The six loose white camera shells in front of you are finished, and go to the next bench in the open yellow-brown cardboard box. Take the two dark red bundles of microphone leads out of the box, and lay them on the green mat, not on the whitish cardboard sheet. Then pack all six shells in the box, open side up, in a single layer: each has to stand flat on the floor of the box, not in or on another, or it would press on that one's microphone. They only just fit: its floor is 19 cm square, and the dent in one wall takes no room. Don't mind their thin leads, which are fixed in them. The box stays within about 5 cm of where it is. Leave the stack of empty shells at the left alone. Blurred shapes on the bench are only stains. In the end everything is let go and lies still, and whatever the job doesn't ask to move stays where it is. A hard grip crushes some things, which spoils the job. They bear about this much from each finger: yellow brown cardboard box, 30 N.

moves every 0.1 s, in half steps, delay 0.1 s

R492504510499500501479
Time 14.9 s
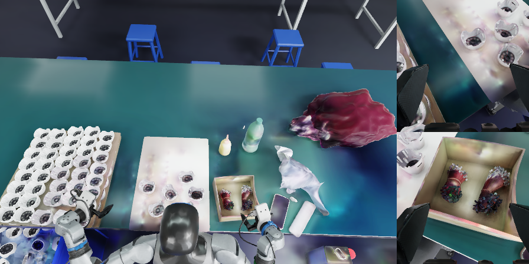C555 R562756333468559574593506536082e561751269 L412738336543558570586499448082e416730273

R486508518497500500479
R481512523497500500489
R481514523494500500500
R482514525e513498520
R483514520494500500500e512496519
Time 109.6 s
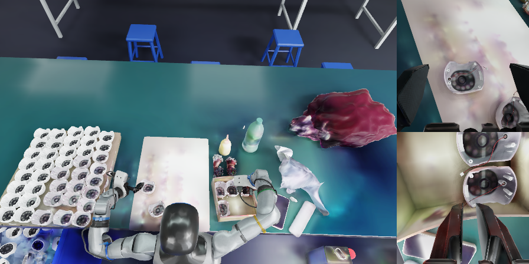C555 R566771361491599505508496600012e566706316 L437762368546555570589476461082e415742296

L562548506478508520500e506494546
L555546498479508522500e506492543
L546542494482508525500e507490540
L537536490483510526500e507488534
L529528490486510526500e507486531
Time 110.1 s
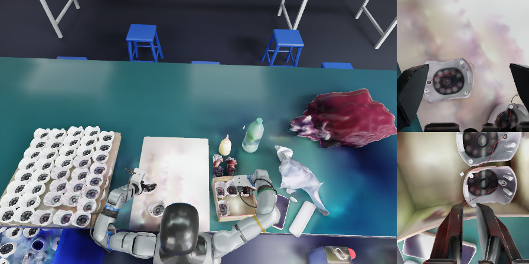C555 R566771361491599505508496600012e566706316 L449771370539570559590484459082e417742305

L519524488489508526500e506486527
L513520488492506524500e506488522
L510512491495506521500e505490517
L507506493497506514500e504490513
L504502496498504510500e502492509
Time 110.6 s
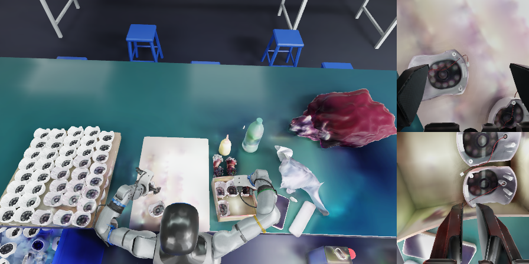C555 R566771361491599505508496600012e566706316 L452776368529580552590497456082e418739311

Le501496504
L503494503
L504492504
L505490506
L504490504
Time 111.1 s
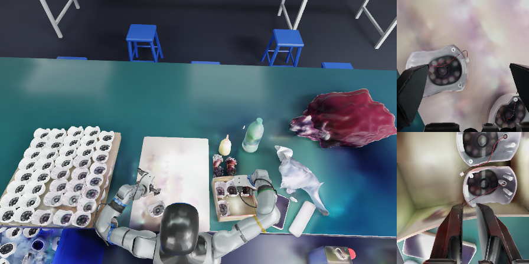C555 R566771361491599505508496600012e566706316 L452777367526582551589499455082e418739312

L503494503
L501496501
L501496501
hold
hold
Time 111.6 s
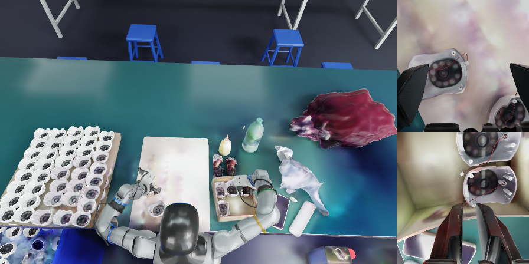C555 R566771361491599505508496600012e566706316 L452776368526582551589500455082e418739312

hold
hold
L500506500500500500460
L499514499501500499460
L497518500503500500460
L496518501503500500467
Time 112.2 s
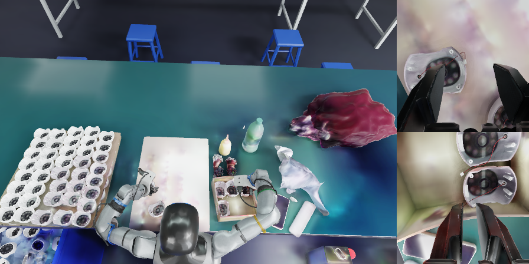C555 R566771361491599505508496600012e566706316 L453777367527582551589499454042e418739311

L496514504504498502480
L496518501501498501493
L497518503
L496520501
L496528501
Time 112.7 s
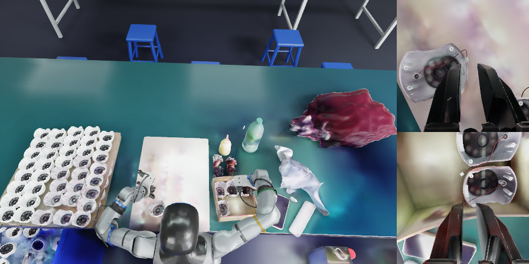C555 R566771361491599505508496600012e566706316 L452781367527581552589499455016e418741310

L496534501
L497530503
L496522501
L497514503
L497510503
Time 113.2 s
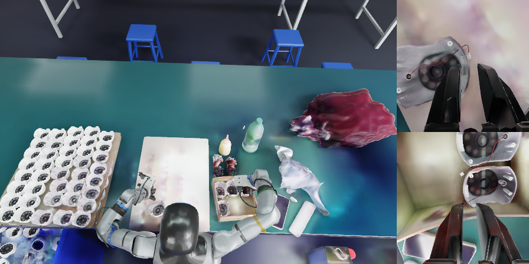C555 R566771361491599505508496600012e566706316 L452786367527581552589499455016e419743309

L497508500
L497504500
L497504500501500501484
L499502501503500500484
hold
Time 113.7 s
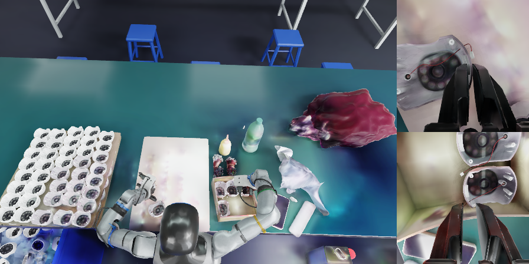C555 R566771361491599505508496600012e566706316 L452787367527581552589499455005e419743309

hold
hold
L497482500
L499462499
L501464499
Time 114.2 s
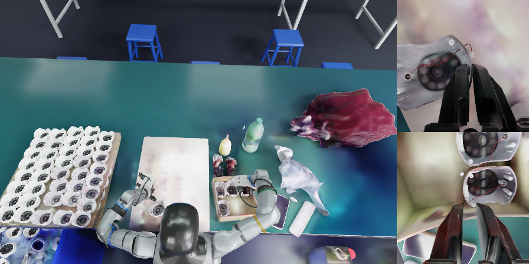C555 R566771361491599505508496600012e566706316 L451786367526581552589500455005e419743309

L506478500
L503492500
L503492503
L503494503
L503494503
L501494501
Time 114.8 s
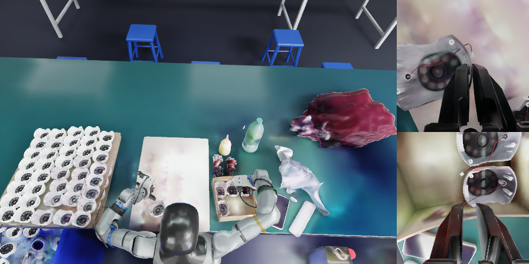C555 R566771361491599505508496600012e566706316 L452783367526581552589500455005e418742309

L501496501
hold
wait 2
L506498503e501500504
L519496509502504493496e504502507
L540498515502510485496e508506515
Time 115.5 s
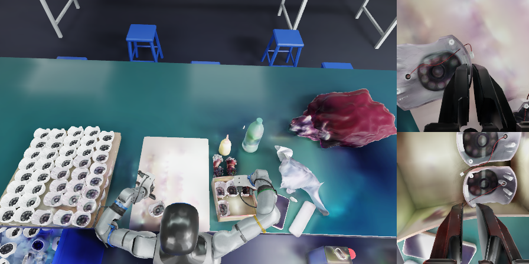C555 R566771361491599505508496600012e566706316 L452781368527580553589500455005e418741310

L561498520505516476496e510508520
L579490528510522472496e514508528
L598482527513530469496e520506533
L612474525516540467496e524504541
L622468516519548467496e529500544
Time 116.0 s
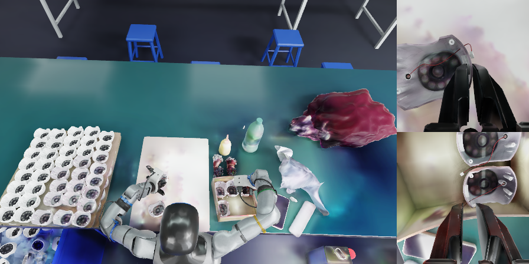C555 R566771361491599505508496600012e566706316 L470777373552568552579486440005e422742316

L630464503521556470496e533496548
L632460485524566473496e539492551
L629460466526574479496e541484551
L619468446529582487496e546478550
L604476427531588496496e547472549
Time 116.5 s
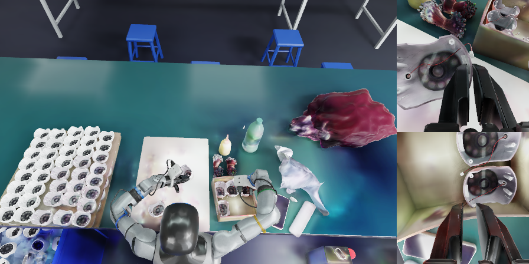C555 R566771361491599505508496600012e566706316 L499766372585544528537486408005e430740327

L582492412531592504496e549466545
L555508403532596514496e549460539
L527522402532596523496e549458533
L499536409531594531496e547456528
L472544422529588535496e547456522
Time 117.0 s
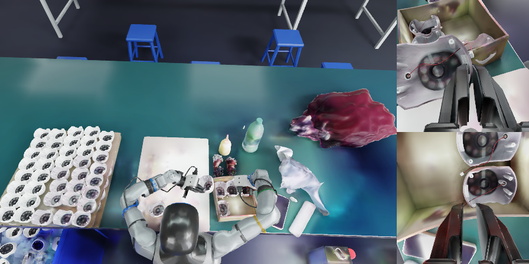C555 R566771361491599505508496600012e566706316 L515763352584548474466510407005e441731337

L453546440528582540496e542456516
L438544459525572542496e538460512
L435538476522562542496e534466507
L435530488519550539496e528472504
L446522497516536532496e521478502
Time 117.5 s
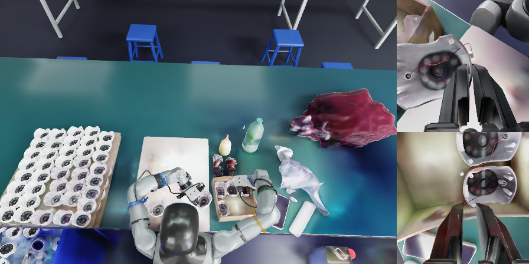C555 R566771361491599505508496600012e566706316 L505770341542574448417508444005e449722340

L463514504510522520496e513486502
L480508505505510512496e508492500
L491504505503504506496
L496502504
L497502506
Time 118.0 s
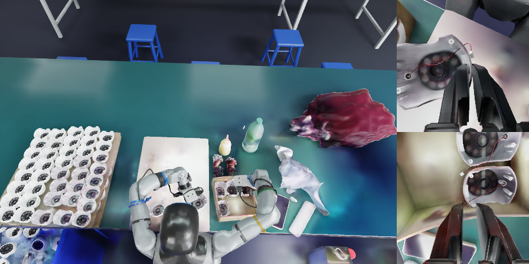C555 R566771361491599505508496600012e566706316 L499772340527580447410501456005e452720340

L498502504
L498502504
L498500504
hold
hold
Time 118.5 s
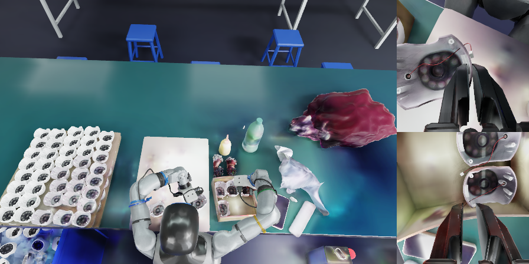C555 R566771361491599505508496600012e566706316 L499772341526581448410501456005e452720340

hold
hold
L500526500
L499550501501500504496
L496568501
L494568503503500506496
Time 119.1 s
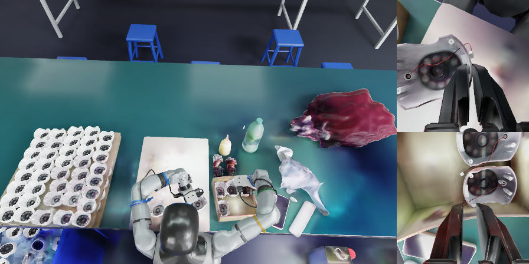C555 R566771361491599505508496600012e566706316 L499777341525581447410499456005e453722341

L497546503
L497526503
L497516503
L499514499
L499510499
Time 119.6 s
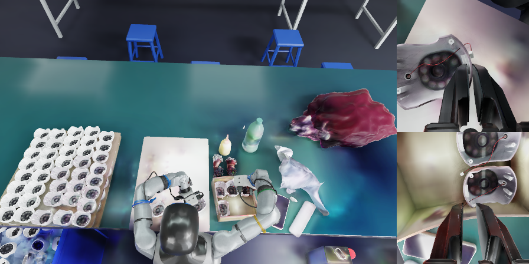C555 R566771361491599505508496600012e566706316 L498785341523582448410498456005e455727341

L499506499500500500514
L499504499500500500510
L497504497499500501506
L497504497
L497504497
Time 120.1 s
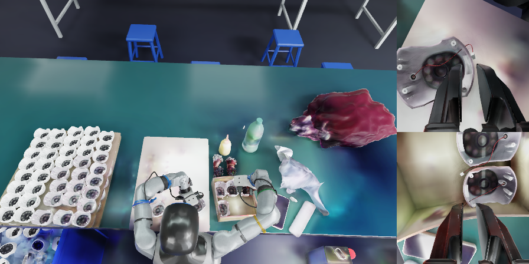C555 R566771361491599505508496600012e566706316 L499786341523583449410498456014e455727341

hold
L500460500
L500420500
L504430496
L509466492
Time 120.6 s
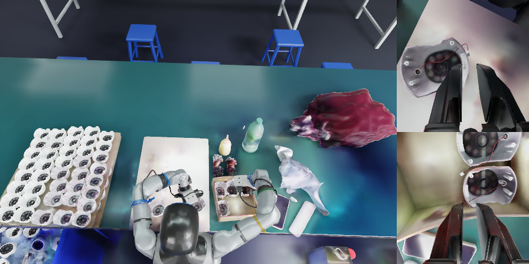C555 R566771361491599505508496600012e566706316 L498779342522584450410497456014e454723341

L506492495
L504494499
L504494499
L504494499
L503494500
L503496500
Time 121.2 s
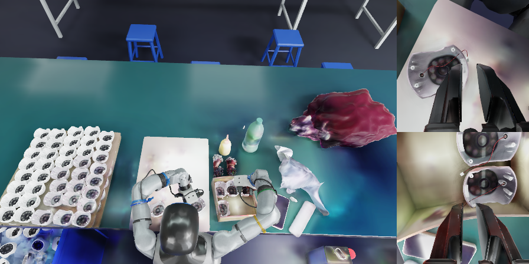C555 R566771361491599505508496600012e566706316 L498776341523583448410497456014e453721341

hold
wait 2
L471500504503502500500
L440500509506502500500
L427502509508504503500
L422508506508506506500
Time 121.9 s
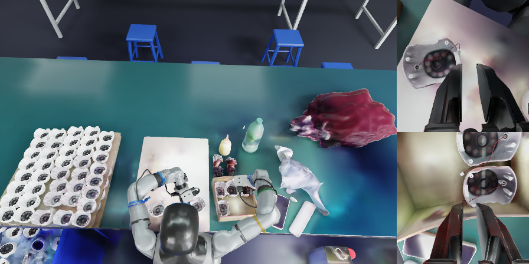C555 R566771361491599505508496600012e566706316 L493775342525583450411499455014e449720339

L423508505508506506500
L426506505507504505500
L450506502504504504500
L457508501504504504500
L460508501504504504500
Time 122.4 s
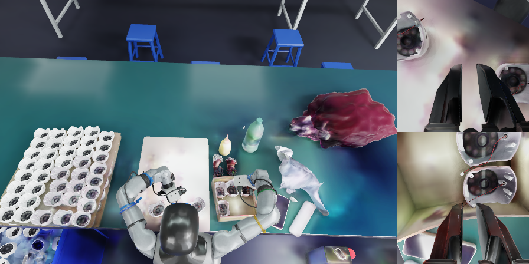C555 R566771361491599505508496600012e566706316 L479775344523586454410500456014e440719336

L459508502
L466508498e493492495
L470508500501502504500e496490496
L473508500
L480506499
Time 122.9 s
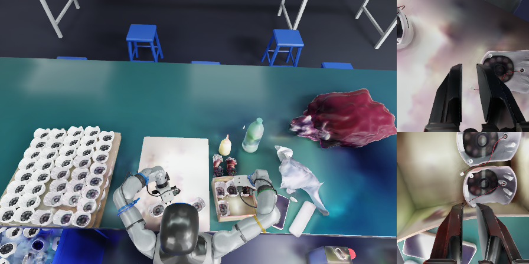C555 R566771361491599505508496600012e566706316 L472775345521588456409500458014e437717334

L482506501
L482506498
L480506499500500503500
L480506499
L485508498
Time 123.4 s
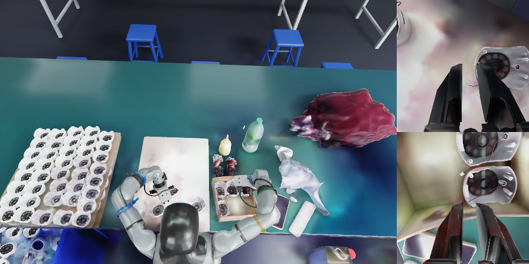C555 R566771361491599505508496600012e566706316 L470775346522588457410502457014e436717333

L489508497
L489508497
L490508495
L492508497
L493506498
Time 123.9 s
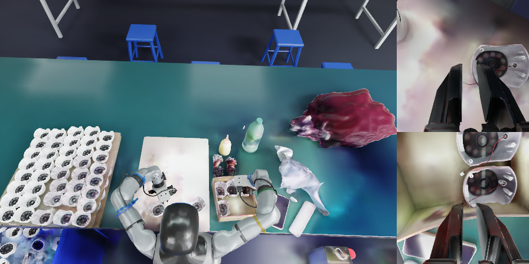C555 R566771361491599505508496600012e566706316 L469775346521588457410501457014e435717333

L496504498
hold
hold
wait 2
L499520499
L496540498503500500500
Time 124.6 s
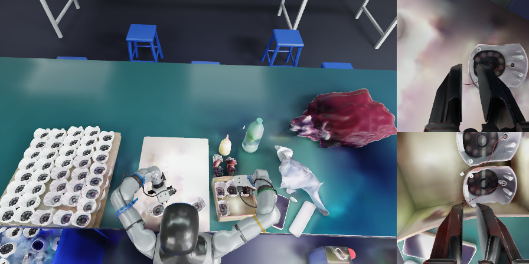C555 R566771361491599505508496600012e566706316 L468776345520588456410500457014e435718333

L496552501
L497554503
L500538503
L498522504
L501510504
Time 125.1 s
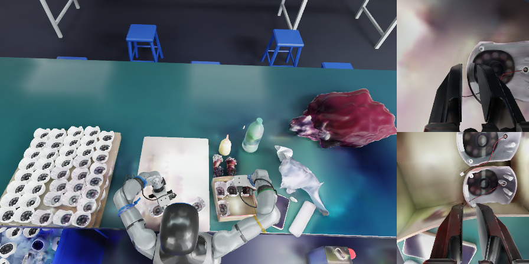C555 R566771361491599505508496600012e566706316 L467787344520588457409500457014e436723335

L501506501
L501504501
hold
L500502503500500500486
L501500501500500500486
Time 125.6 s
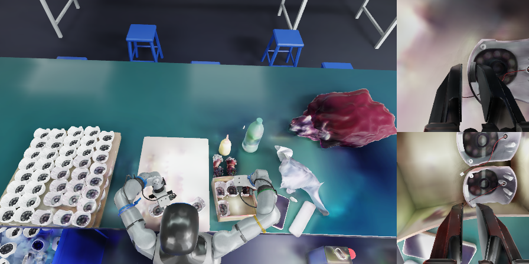C555 R566771361491599505508496600012e566706316 L467788345520588458409500457009e437724335

hold
hold
hold
L504480507500488500497
L509462513500476500497
L519460524500466497497
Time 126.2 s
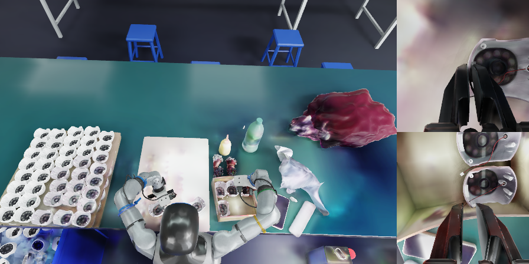C555 R566771361491599505508496600012e566706316 L467786346521589459411500454005e437723335

L525472531499460499497
L527482538499458499497
L529484544499456499497
L529486547500456497497
L532486550501456499497
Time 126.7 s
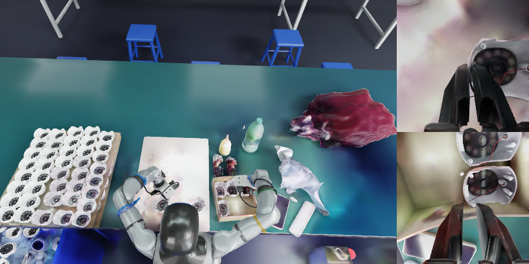C555 R566771361491599505508496600012e566706316 L472782352531589466428498430004e437720334

L533486551503456497497
L532488552503456497497
L521490535503470497497
L520488533503474497497
L521488532503474497497
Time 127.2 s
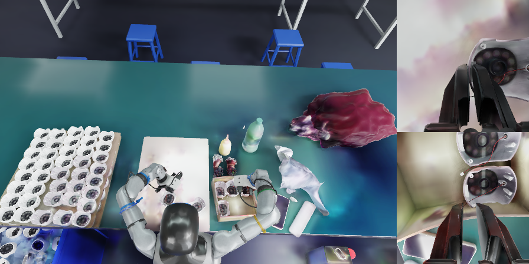C555 R566771361491599505508496600012e566706316 L477781361539589476451498413004e440720336

L521488535503474497497
L514490525503482497497
L513490523503486497497
L515490522503486497497
L515490522504486496497
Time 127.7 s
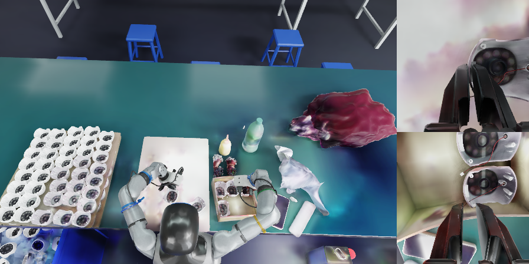C555 R566771361491599505508496600012e566706316 L479781365541589482465497407004e441720337

L512490519503488497497
L513490518503488497497
L513490518503488497497
L512488519504488496497
L511488515504492496497
